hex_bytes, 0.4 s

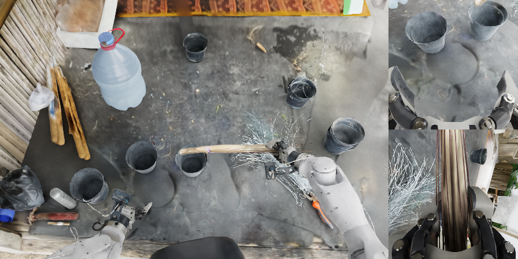R 297 1068 483, -57 50 65, -20 -85 49, 29. L -241 1125 293, 30 42 86, 94 0 -33, 125. Camera 1352, -1 88 47, 100 1 0

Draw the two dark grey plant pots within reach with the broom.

9BF6B56EE8817FA959FFF800800800800800800000
